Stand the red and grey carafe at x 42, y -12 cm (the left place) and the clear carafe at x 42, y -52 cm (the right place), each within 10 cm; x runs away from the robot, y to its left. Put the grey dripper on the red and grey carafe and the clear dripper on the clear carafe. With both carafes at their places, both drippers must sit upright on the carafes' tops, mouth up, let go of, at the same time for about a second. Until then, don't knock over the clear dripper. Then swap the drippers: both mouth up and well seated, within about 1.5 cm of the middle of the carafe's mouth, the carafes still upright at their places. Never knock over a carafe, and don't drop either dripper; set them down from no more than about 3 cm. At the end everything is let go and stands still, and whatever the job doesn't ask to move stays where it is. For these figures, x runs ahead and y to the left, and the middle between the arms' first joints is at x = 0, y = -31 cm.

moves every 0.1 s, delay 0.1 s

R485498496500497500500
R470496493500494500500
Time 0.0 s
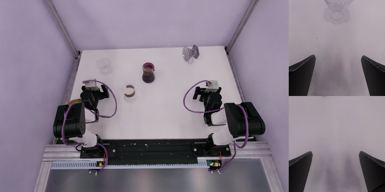C561 R580720385505519598600496496085 L418715390499520598600494502085

R446492487500489500500
R432487483500487501500
R425487479499486501500
R426490478498488501500
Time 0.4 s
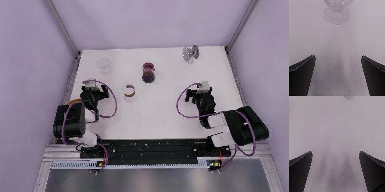C561 R557716380486518597599496515085 L418715390499520598600494502085

R427491480497489501500
R427487484498490501500
R425482486499490502500
R424483486499490502500
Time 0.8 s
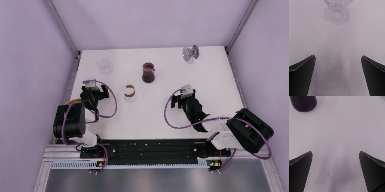C561 R534714372470520593595496532085 L418715390499520598600494502085

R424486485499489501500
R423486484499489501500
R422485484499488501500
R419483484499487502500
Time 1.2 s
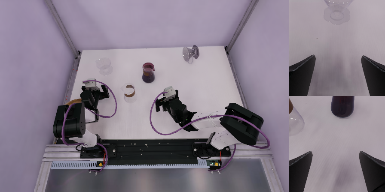C561 R509710366455521587588496547085 L418715390499520598600494502085

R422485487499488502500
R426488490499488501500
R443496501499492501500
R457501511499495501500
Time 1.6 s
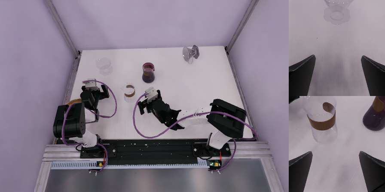C561 R485707362443521580581497559085 L418715390499520598600494502085

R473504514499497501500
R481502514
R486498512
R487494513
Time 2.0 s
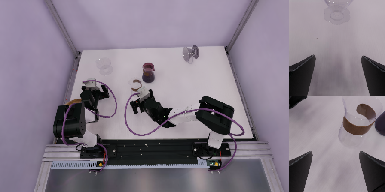C561 R477710364441523578579497561085 L418715390499520598600494502085

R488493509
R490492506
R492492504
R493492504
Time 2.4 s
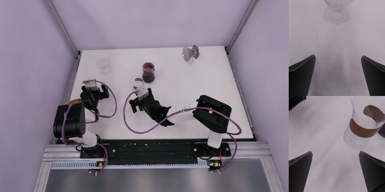C561 R475711366441523577579497561085 L418715390499520598600494502085

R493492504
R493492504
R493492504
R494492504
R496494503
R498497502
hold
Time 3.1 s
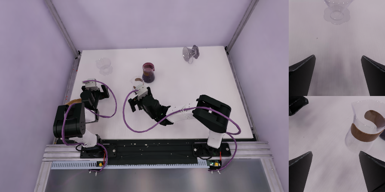C561 R474709367440521577579498562085 L418715390499520598600494502085

hold
R499498501
R499498501
R499498501
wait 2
R508498509500503500500
R517498518500506500500
R526498528500509500500
R532498532500510500500
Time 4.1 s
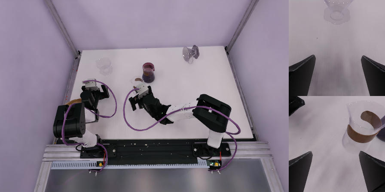C561 R476709370442521579581498559085 L418715390499520598600494502085

R521501534500508500500
R510504535500506500500
R493508534
R483513533
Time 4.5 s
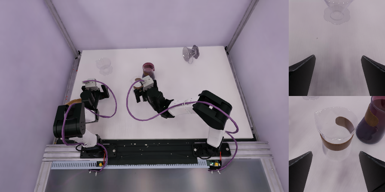C561 R483709382451521584586498551085 L418715390499520598600494502085

R482513526
R485510521
R489504514
R492501511
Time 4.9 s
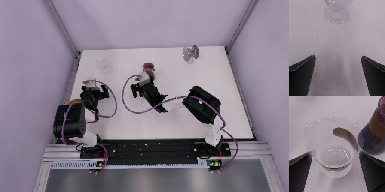C561 R478714391451522585587499550085 L418715390499520598600494502085

R494501508
R495503507
R497503504501499499460
R499503501501499499460
